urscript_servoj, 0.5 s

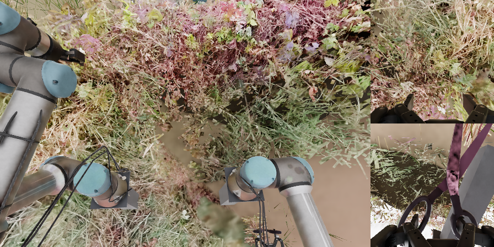R joints 272 -7 88 -72 -89 -198, -197 -455 450, 99 2 16, 3 95 -31, 69. L joints 73 -125 111 -102 -81 -15, 378 378 1091, 47 2 -88, -2 100 2, 88. Camera -190 -21 1624, 49 -3 -87, -5 -100 1
servoj([4.7434, -0.1207, 1.5383, -1.2560, -1.5559, -3.4597]) # right
rq_move(53) # right
servoj([1.2736, -2.1861, 1.9424, -1.7877, -1.4131, -0.2693]) # left
rq_move(0) # left

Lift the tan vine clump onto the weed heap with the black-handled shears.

servoj([4.7431, -0.1065, 1.5249, -1.2561, -1.5560, -3.4598]) # right
rq_move(165) # right
